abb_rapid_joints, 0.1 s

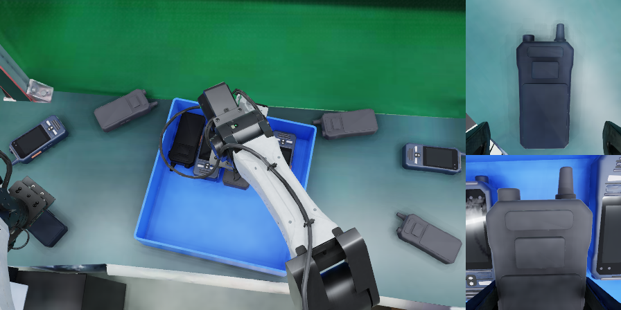R joints 29 116 96 -60 7 39, 383 -22 81, 20 -3 -98, -18 -98 0, 54. L joints 32 86 59 -51 -4 -22, 247 380 85, 15 18 -97, 82 -57 2, 79. Camera 99 -20 949, 32 2 -95, 5 -100 0
T_ROB_R: MoveAbsJ [29.2,116.3,95.7,-60.2,7.3,38.9], vmax, fine, tool0;
T_ROB_R: g_MoveTo 54.0;
T_ROB_L: MoveAbsJ [32.5,85.9,59.2,-50.8,-4.2,-22.3], vmax, fine, tool0;
T_ROB_L: g_MoveTo 78.8;

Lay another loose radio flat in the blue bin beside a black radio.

T_ROB_R: MoveAbsJ [29.2,118.2,92.1,-55.8,8.0,38.7], vmax, fine, tool0;
T_ROB_R: g_MoveTo 37.6;
T_ROB_L: MoveAbsJ [32.7,90.9,55.7,-43.7,-4.3,-21.1], vmax, fine, tool0;
T_ROB_L: g_MoveTo 79.5;
